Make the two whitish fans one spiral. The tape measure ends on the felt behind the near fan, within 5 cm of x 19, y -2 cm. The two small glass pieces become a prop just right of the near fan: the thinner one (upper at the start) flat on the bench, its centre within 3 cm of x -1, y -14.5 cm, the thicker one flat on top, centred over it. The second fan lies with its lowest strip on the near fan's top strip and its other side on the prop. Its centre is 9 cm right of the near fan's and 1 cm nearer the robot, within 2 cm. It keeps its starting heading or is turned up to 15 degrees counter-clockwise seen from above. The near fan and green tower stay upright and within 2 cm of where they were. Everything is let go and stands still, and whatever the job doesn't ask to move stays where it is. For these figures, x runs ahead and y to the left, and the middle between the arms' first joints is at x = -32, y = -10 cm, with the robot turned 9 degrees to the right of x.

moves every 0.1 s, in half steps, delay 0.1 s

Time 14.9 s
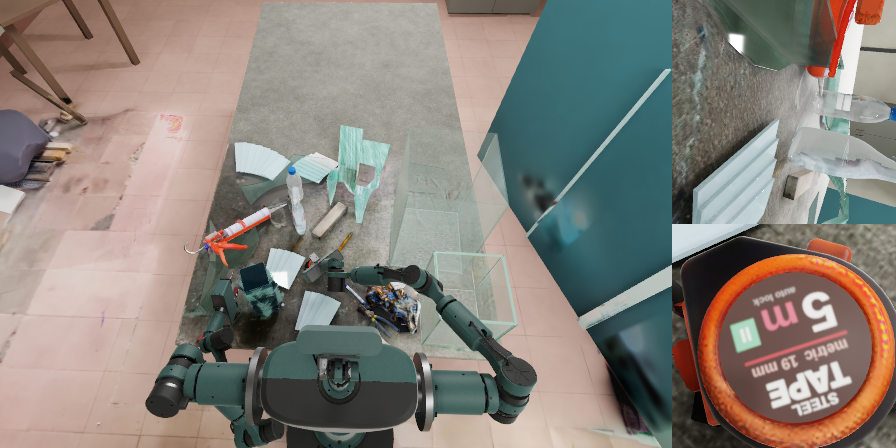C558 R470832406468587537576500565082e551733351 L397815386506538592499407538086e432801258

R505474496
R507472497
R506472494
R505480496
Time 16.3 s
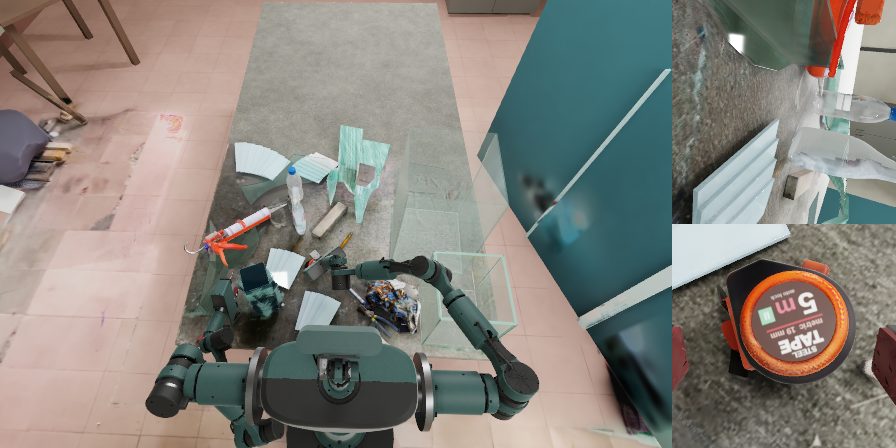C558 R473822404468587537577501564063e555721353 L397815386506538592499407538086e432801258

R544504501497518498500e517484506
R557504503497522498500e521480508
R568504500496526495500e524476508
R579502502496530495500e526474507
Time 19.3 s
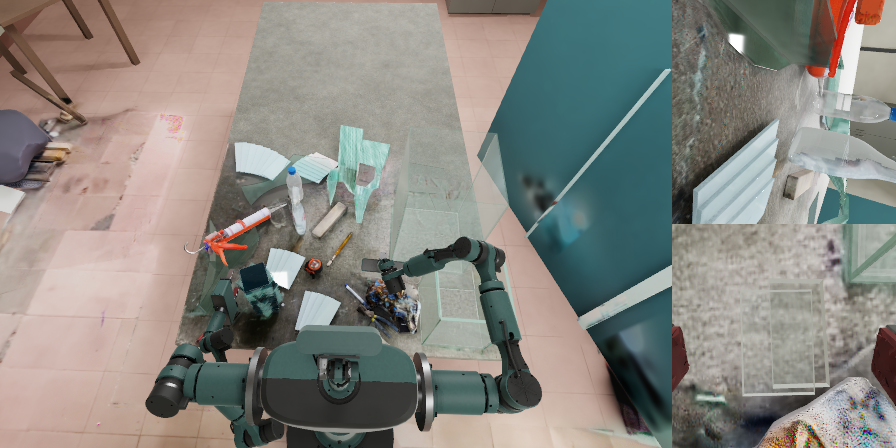C558 R536827403503592539600500491062e581707358 L397815386506538592499407538086e432801258

R500518504496494500500
R501518503
R503526499
R503528499
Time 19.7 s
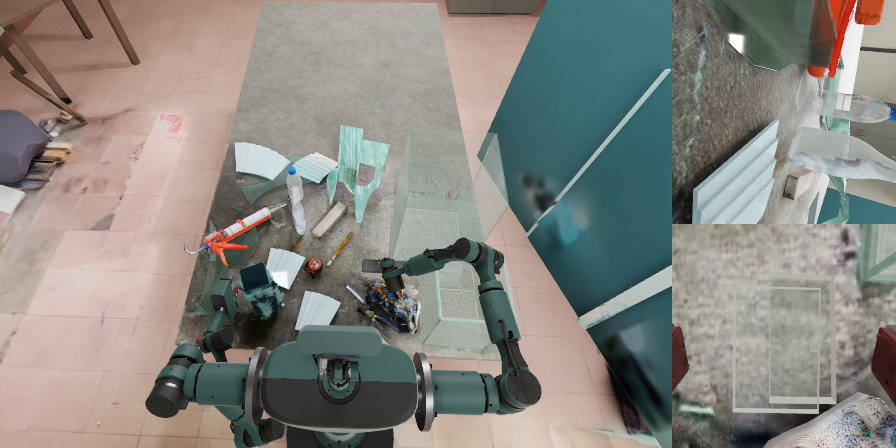C558 R537831403503593537600500494062e582710359 L397815386506538592499407538086e432801258

R500518500
R500512500
R500510500
R500508500
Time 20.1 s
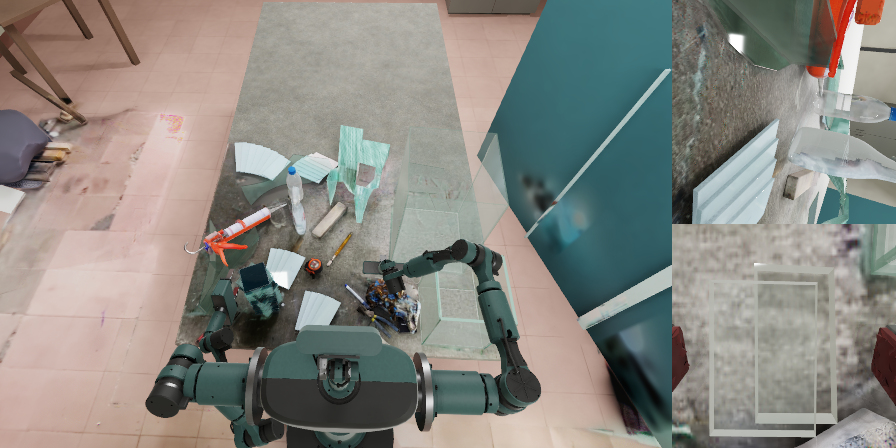C558 R537835404503593537600500493062e582713360 L397815386506538592499407538086e432801258

R500506500
R500502500500500500460
R500500500500500500460
R500500500500500500460
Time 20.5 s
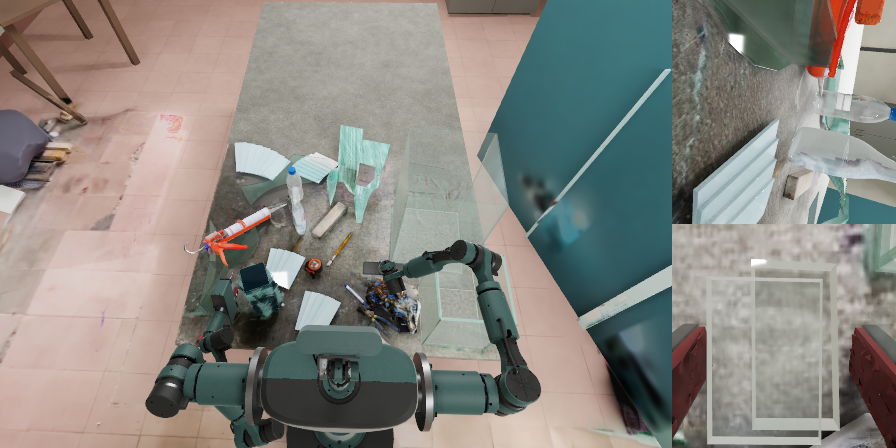C558 R537835404503593537600500493036e582714360 L397815386506538592499407538086e432801258

R500500500500500500465
R500502500500500500465
R500500500500500500465
R498488496
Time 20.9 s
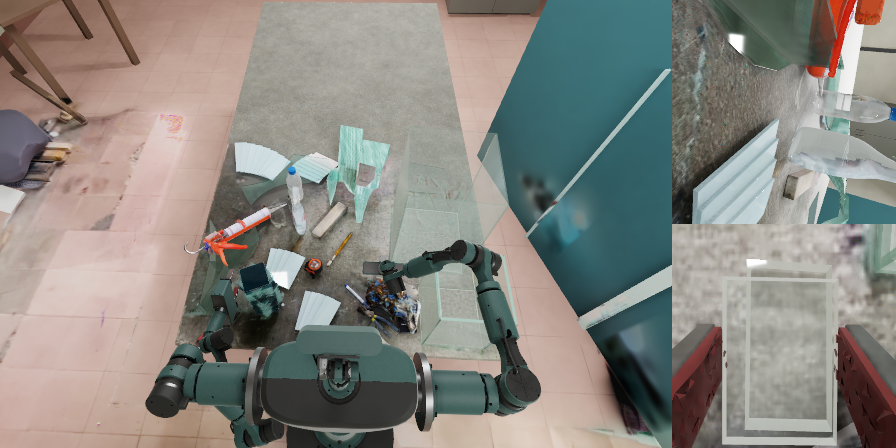C558 R537835404503593537600500493036e582713360 L397815386506538592499407538086e432801258

R496478495
R495474497
R495472497
R496472495
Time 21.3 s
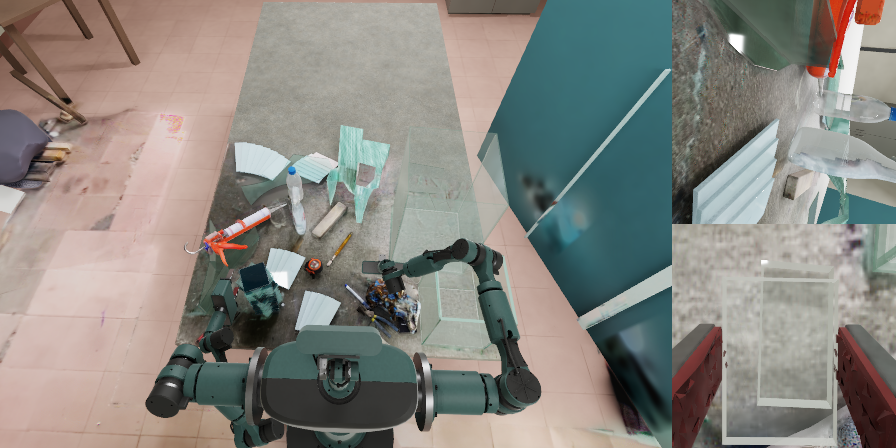C558 R536830403502593537600500494036e582710359 L397815386506538592499407538086e432801258

R496474495
R497480498
R498490499
hold
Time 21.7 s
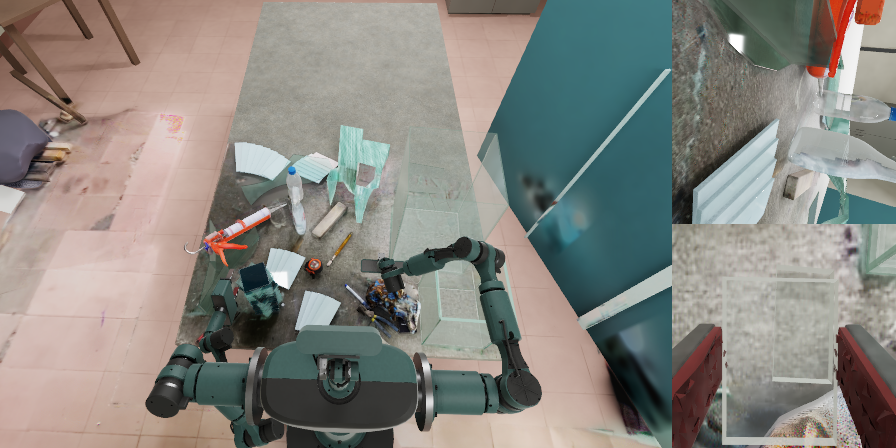C558 R535826402502593537600500494036e581707359 L397815386506538592499407538086e432801258

hold
hold
R477500483499498502490e485498498
R426500437499492502490e445492487
R379502380500484500490e399488473
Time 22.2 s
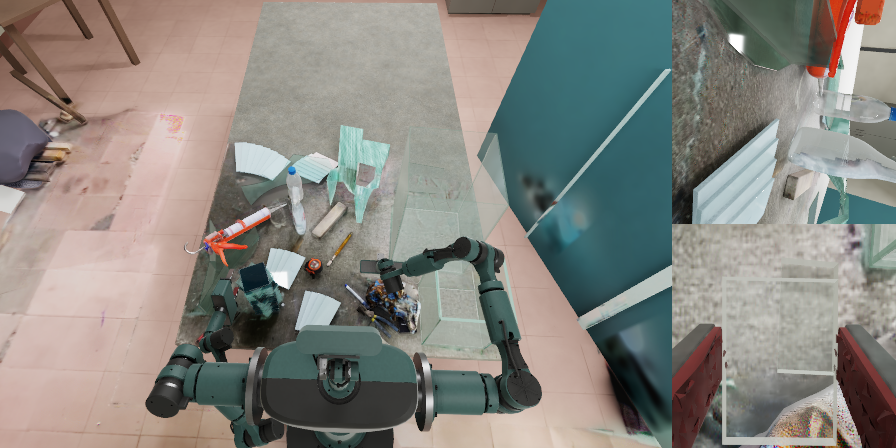C558 R529826396501593536600501495036e575706356 L397815386506538592499407538086e432801258

R364504340500478500490e377486456
R379506328500476500490e375486443
R416506351501478498490e397488443
R453506402501484498490e434494459
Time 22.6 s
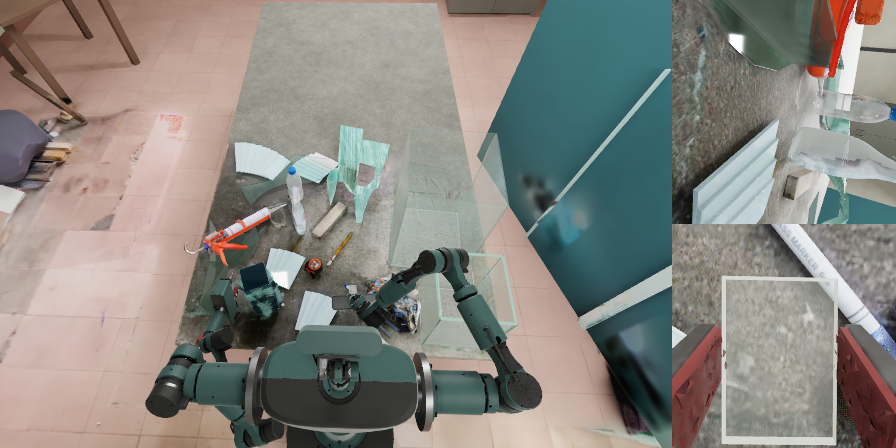C558 R503827361495593536599501511036e555703349 L397815386506538592499407538086e432801258

R484504464e475498484
R499500494
hold
hold
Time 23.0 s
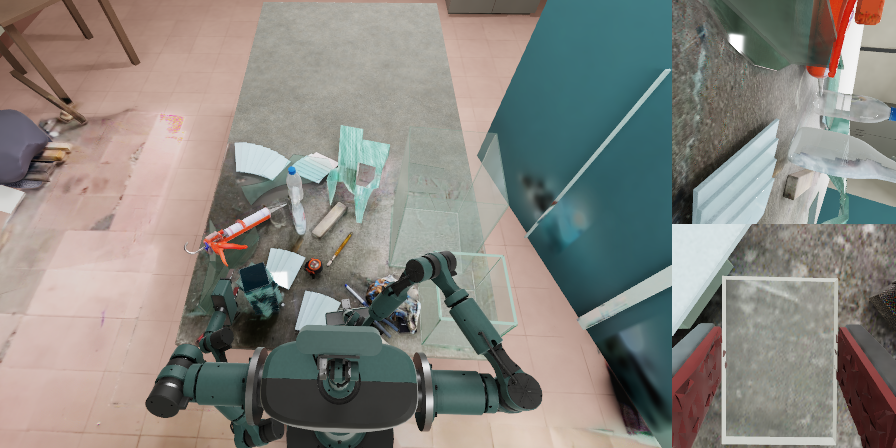C558 R502828357495593536599500514036e548703345 L397815386506538592499407538086e432801258

hold
R497512501
R497524501
R499528502
R498526499
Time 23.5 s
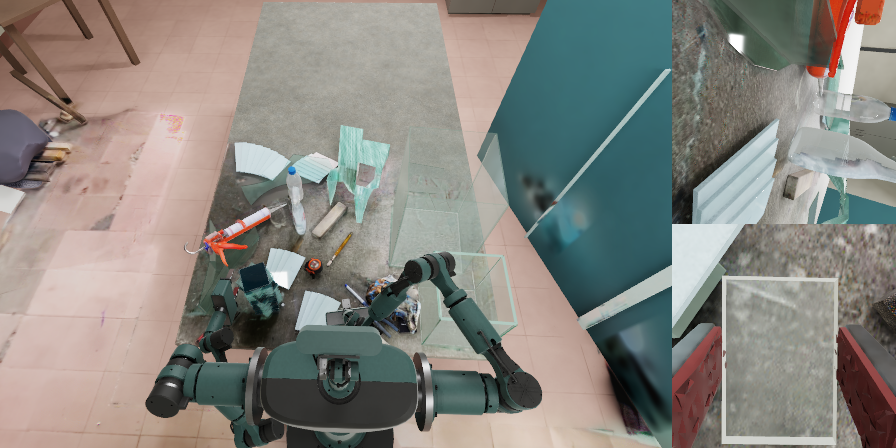C558 R502831358495593537599500513036e548705345 L397815386506538592499407538086e432801258

R497522501
R500518500
R500512500
R500508500
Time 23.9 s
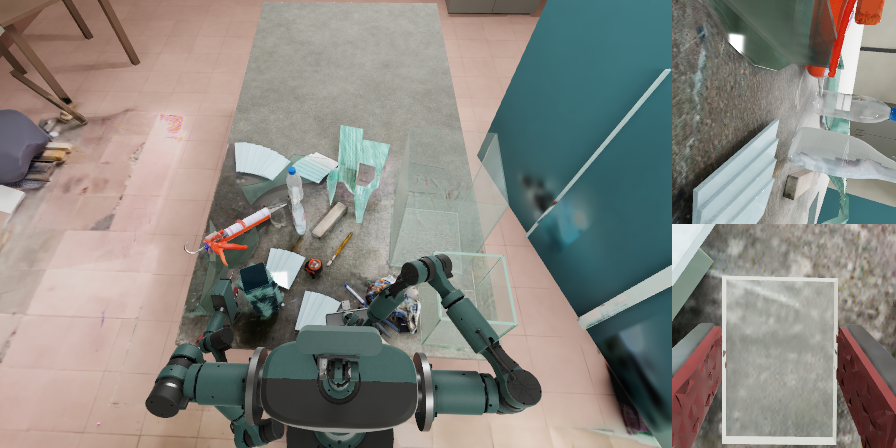C558 R502835358495593537599500513036e547709346 L397815386506538592499407538086e432801258

R500508500
R500506500
R500502500500502500516
R500500500500502500516
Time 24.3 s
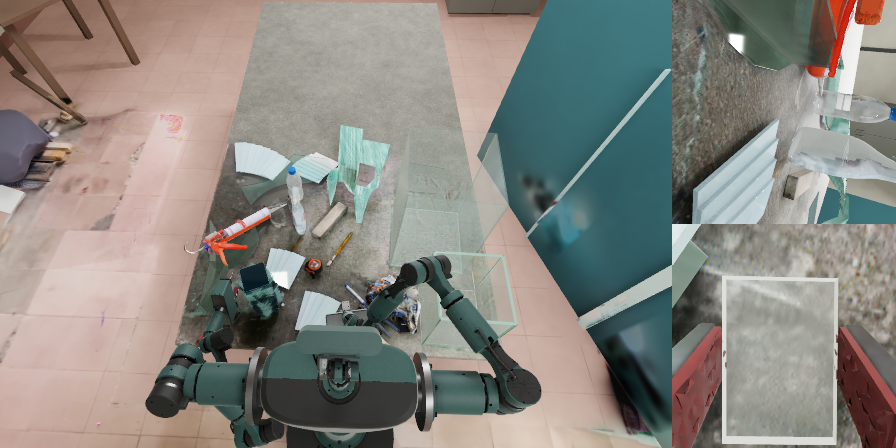C558 R502836358495593537599500513038e546710346 L397815386506538592499407538086e432801258

R498500499500500500511
hold
hold
hold
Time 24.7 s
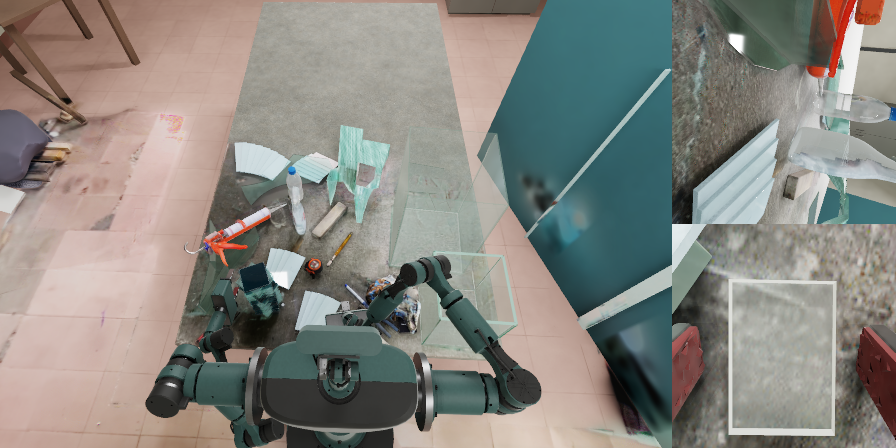C558 R501836358495593537599500513052e546709345 L397815386506538592499407538086e432801258

R500488500
R501476498
R500472500
R499474502
R500472500
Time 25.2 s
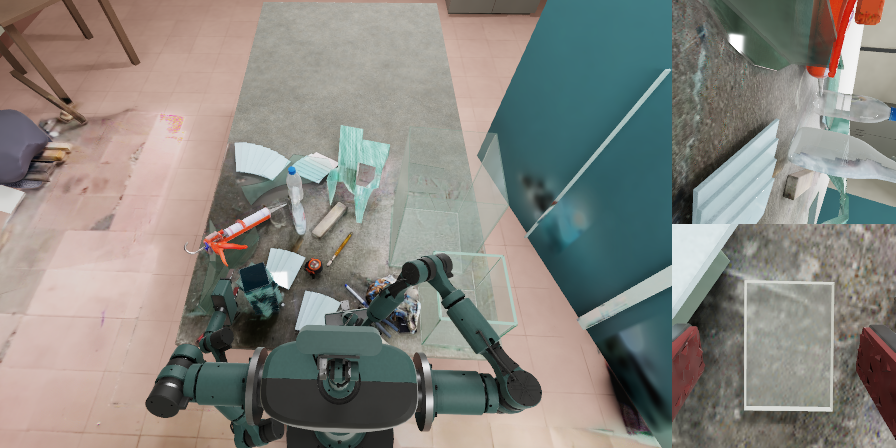C558 R501831357494593536599501513052e547706345 L397815386506538592499407538086e432801258

R502480501
R501492503
hold
hold
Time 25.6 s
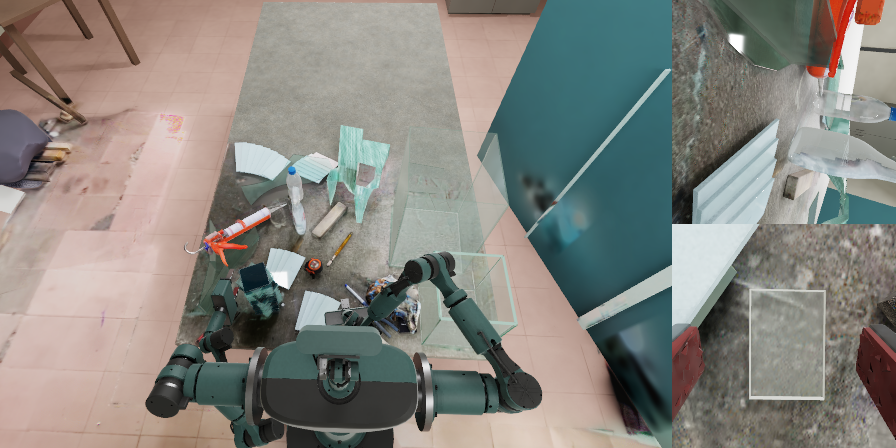C558 R501829357494593536599501513052e548704345 L397815386506538592499407538086e432801258

hold
R508500514e507500504
R526498549498502499500e531498519
R553494592499506497500e557496533
R578490624498510499500e581494541
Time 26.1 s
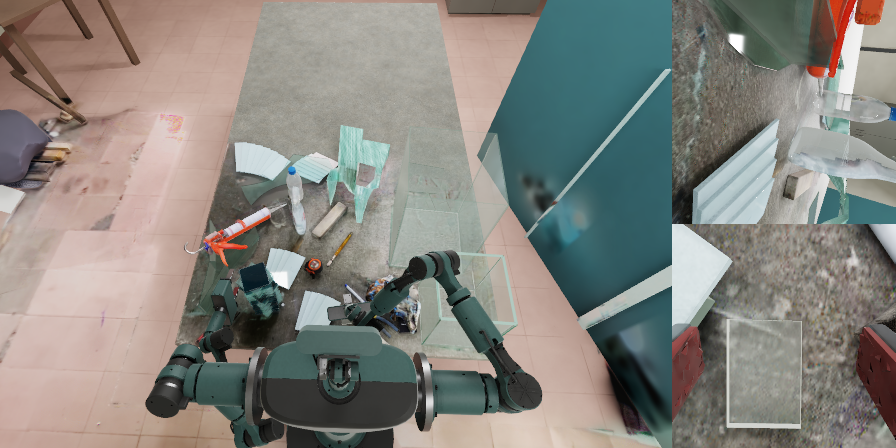C558 R507828368496593536599499512052e556703348 L397815386506538592499407538086e432801258

R599486637500512500500e598492540
R612482638502512501500e604492534
R611482621501510503500e596492524
R594484594501508503500e576494514
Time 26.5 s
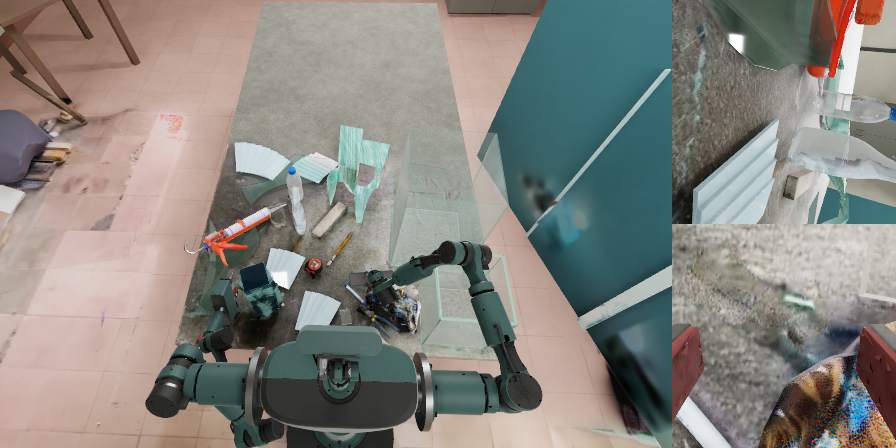C558 R529825396498593536600500505052e573702355 L397815386506538592499407538086e432801258

R562490555e547496508
R522496521e518500502
R503500502
hold
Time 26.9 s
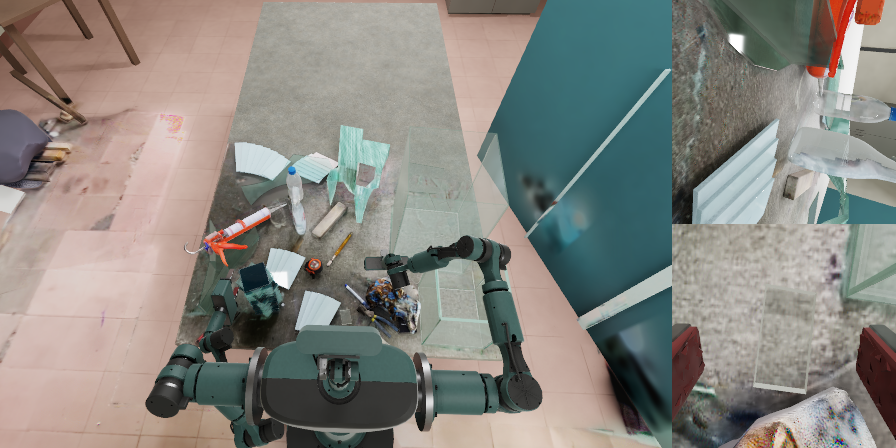C558 R537823404499593537600500503052e581701357 L397815386506538592499407538086e432801258

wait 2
R497512501
R493522500
R491526499
R492528497
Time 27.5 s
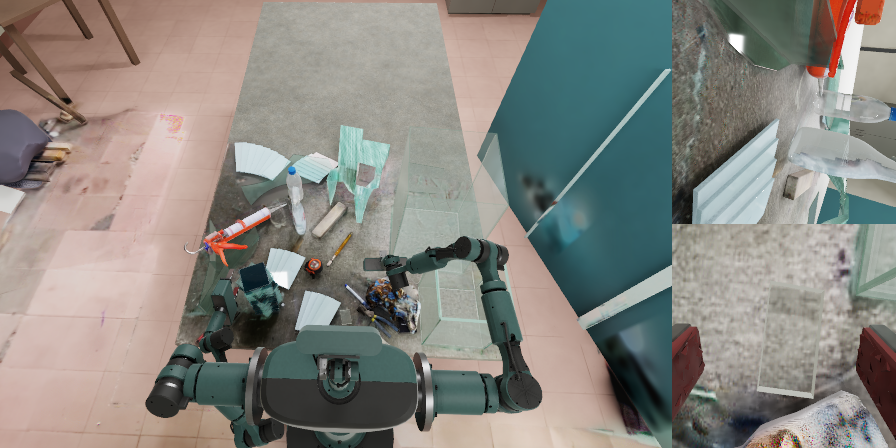C558 R536827404499593537600500502052e580704357 L397815386506538592499407538086e432801258

R494526499
R502524501
R511526502
R512526503
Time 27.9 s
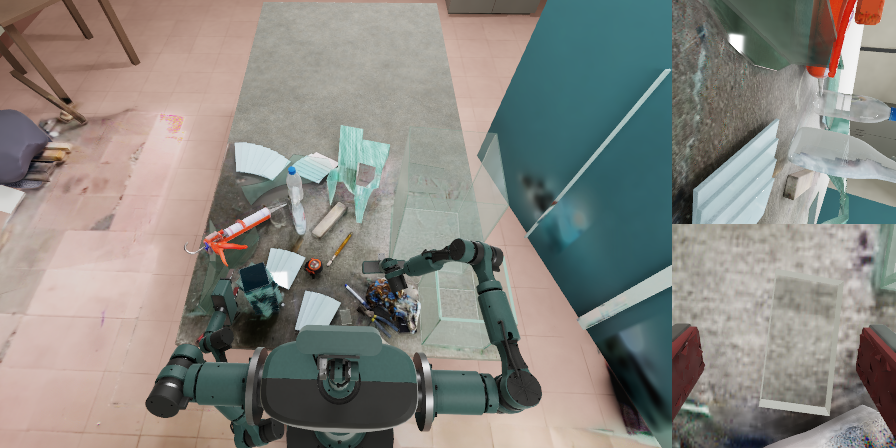C558 R536833404499593537600500503052e579708358 L397815386506538592499407538086e432801258

R511520502
R504514500
R500512500
R500508500
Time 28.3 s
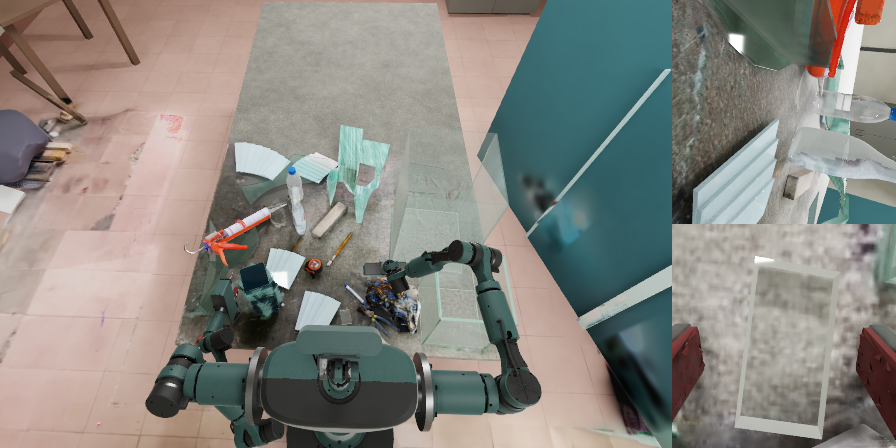C558 R537836404499593537600500503052e579711359 L397815386506538592499407538086e432801258

R500504500
R500502500500500500460
R500502500500500500460
R500500500500500500464
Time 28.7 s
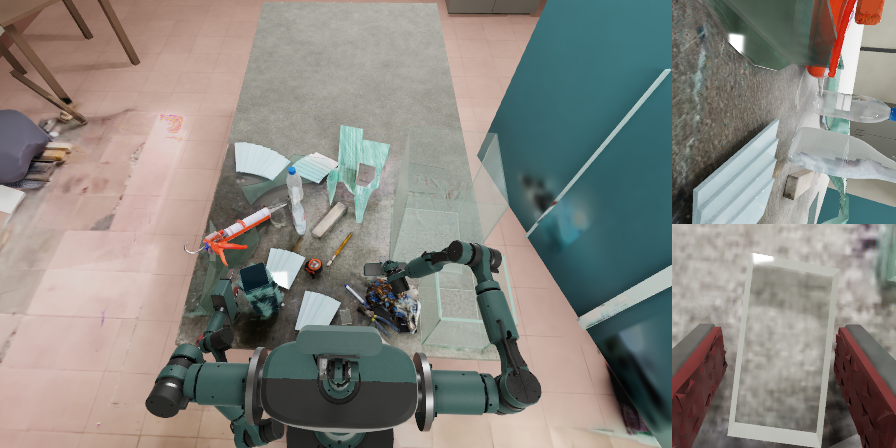C558 R537837404499593537600500503030e579711359 L397815386506538592499407538086e432801258

R500500500500500500470
R500500500500500500470
R500500500500500500470
R498488499
R496476495
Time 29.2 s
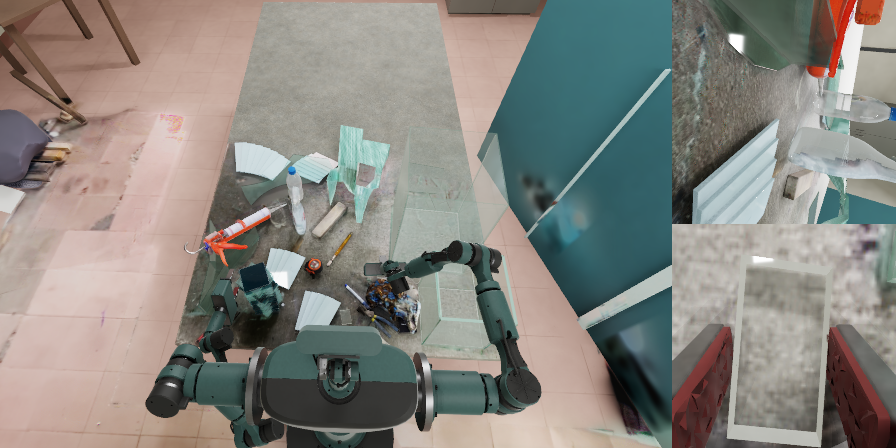C558 R537836404499593537600500503030e579710359 L397815386506538592499407538086e432801258

R496474495
R495474497
R497482498
R497480498
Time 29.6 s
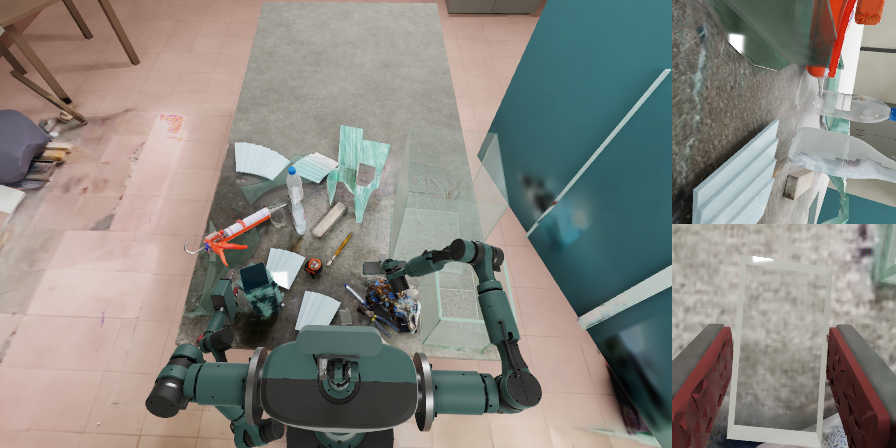C558 R536831403498593537600501503030e579706358 L397815386506538592499407538086e432801258

R496476495
R496474495
R495472497
R497480498
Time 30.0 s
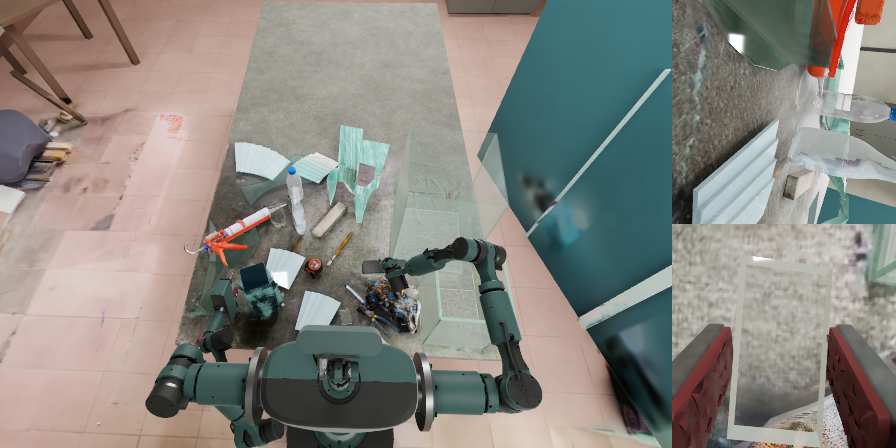C558 R535826402498593537600501503030e579703357 L397815386506538592499407538086e432801258

R498494499
hold
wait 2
R481500481500498500490e485498498
R434504435500492500490e451498488
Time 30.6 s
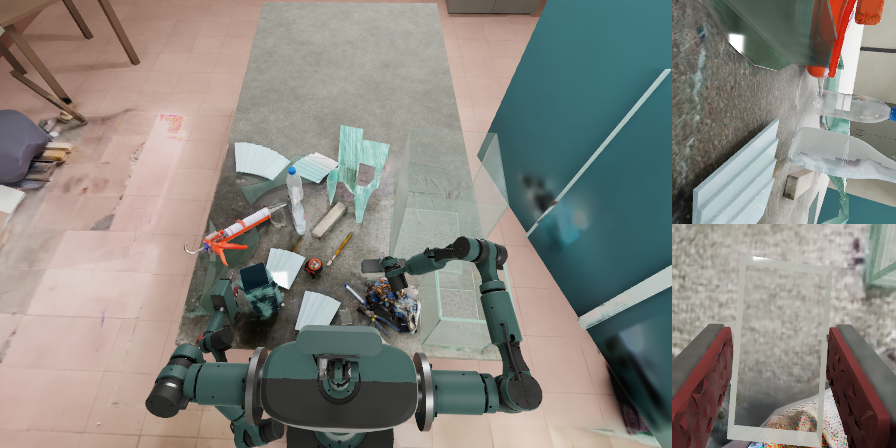C558 R534825400499593537600500502030e575701355 L397815386506538592499407538086e432801258

R388508381499486497490e413498477
R367508342499480497490e390500465
R378506330500478500490e390500453
R410502350502482501490e411498454
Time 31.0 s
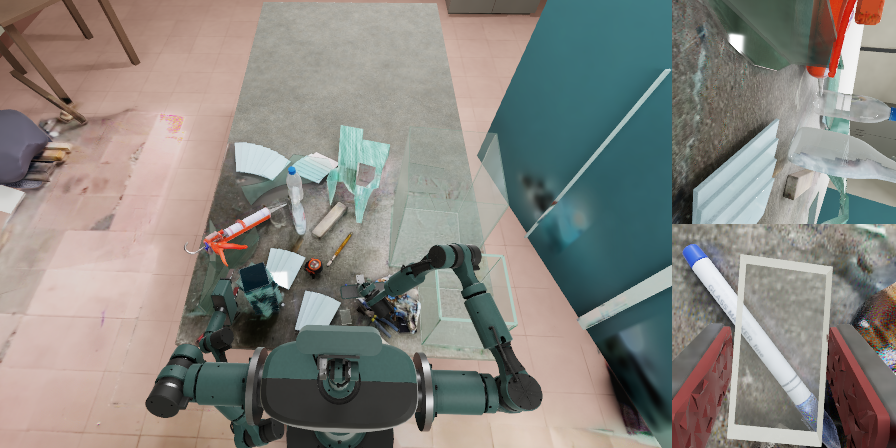C558 R509826369495593536599500514030e560701350 L397815386506538592499407538086e432801258

R445500402502488501490e443500467
R479500461500494500490e478500486
R498500496
hold
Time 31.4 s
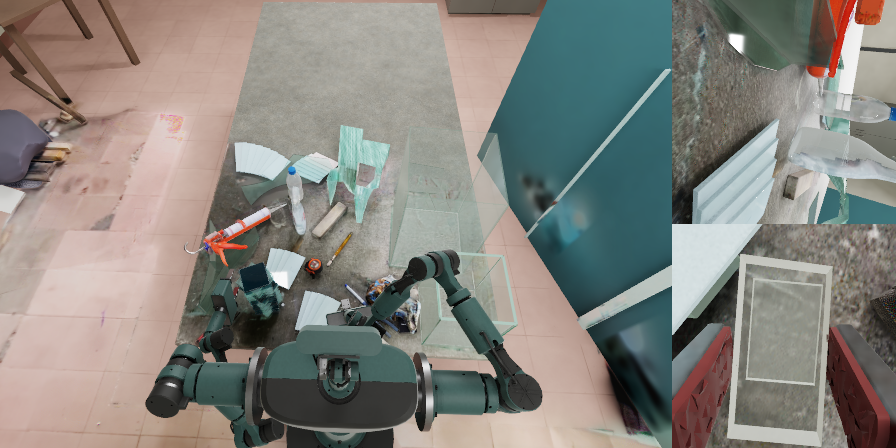C558 R501826356492593535598501520030e550701345 L397815386506538592499407538086e432801258

hold
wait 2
R498512499
R498524499500504500490
R498526499
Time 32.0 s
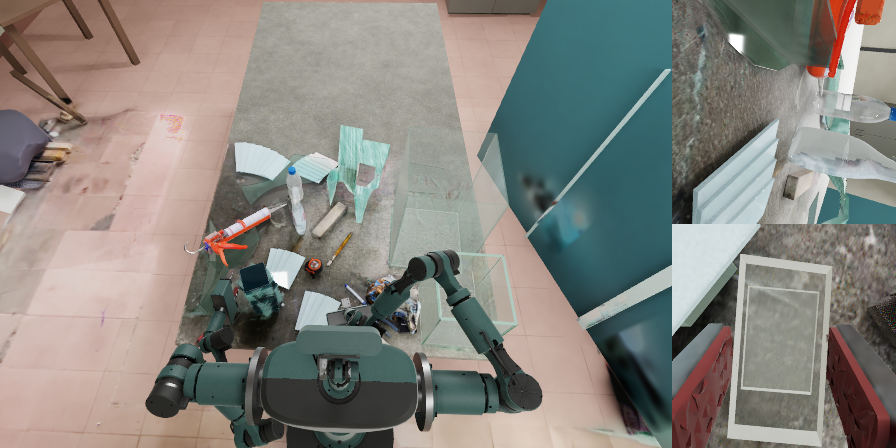C558 R502829357493593536598500519030e549703345 L397815386506538592499407538086e432801258

R498524499500504500490
R498522499
R498518499
R500512500
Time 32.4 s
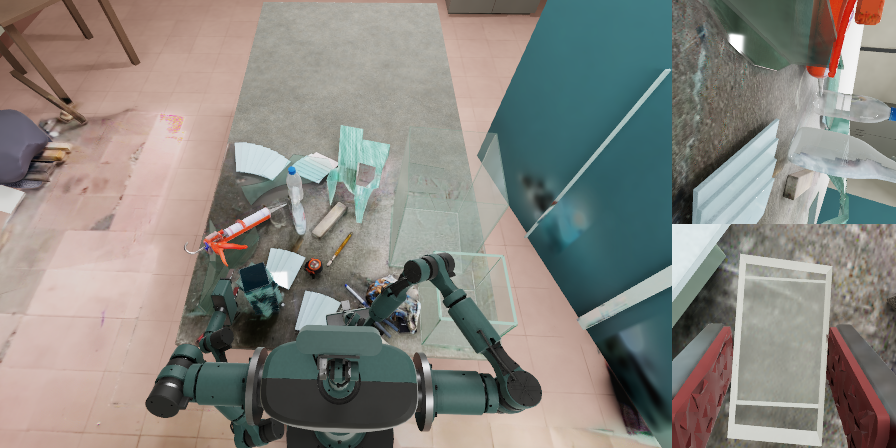C558 R501833357494593536599500517030e548707346 L397815386506538592499407538086e432801258

R500508500
R500506500
R500506500
R500504500500502500517
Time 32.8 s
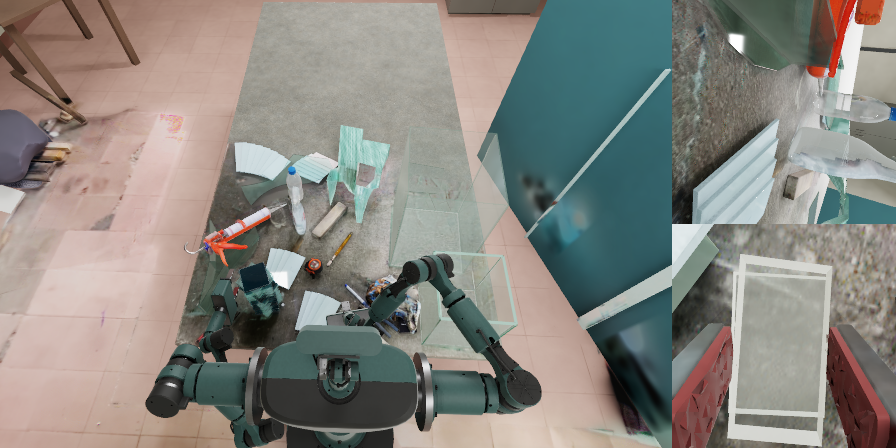C558 R502835357494593536599500517030e548709346 L397815386506538592499407538086e432801258

R498500499500502500517
R498500499500500500511
hold
hold
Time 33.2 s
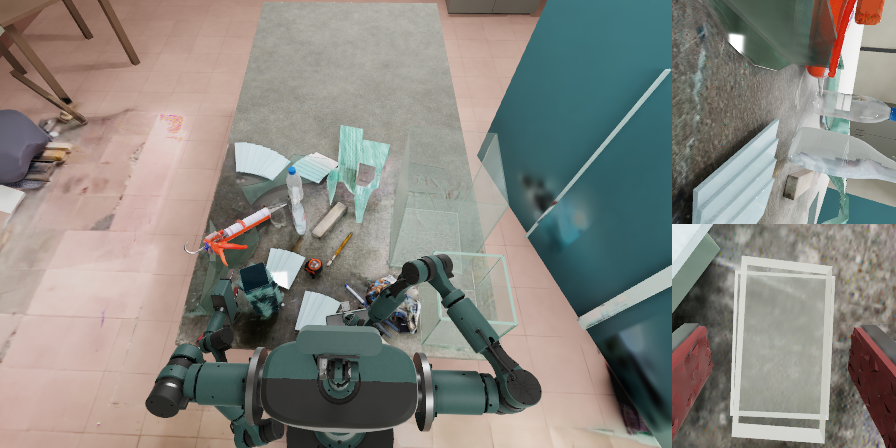C558 R501835357494593536599500517046e547708346 L397815386506538592499407538086e432801258

hold
R500488500
R500476500
R501472503
R501472503
R500472500
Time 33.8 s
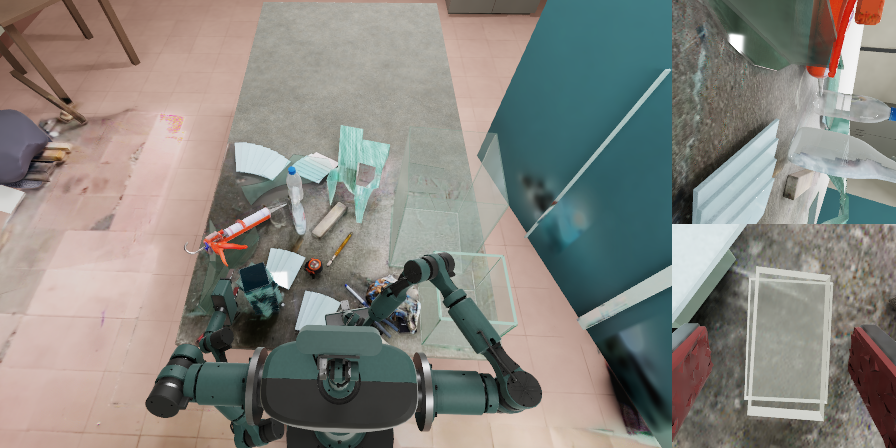C558 R501830357493593536599500517046e548705345 L397815386506538592499407538086e432801258

R500480500
R500492500
hold
hold
